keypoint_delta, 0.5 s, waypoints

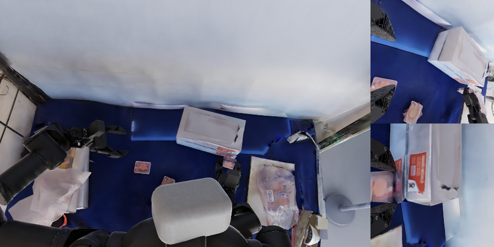R 213 1164 290, 20 52 83, 97 0 -24, 56. L -240 1068 347, 72 68 15, 20 0 -98, 78. Camera 1240, 1 93 38, 100 -1 0

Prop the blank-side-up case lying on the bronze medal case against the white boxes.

R500503508549502488467502504 L500500499500499497498499506
